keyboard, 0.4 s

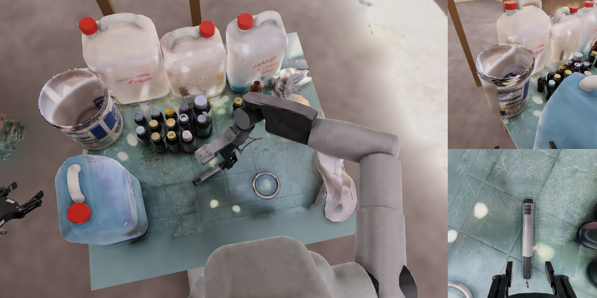R -11 1006 300, -31 93 -22, -57 1 82, 45. L -509 796 154, 26 57 78, 95 0 -32, 70. Camera 1087, 0 95 32, 100 0 0

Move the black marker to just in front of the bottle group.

R> a6 f18 s4 x1
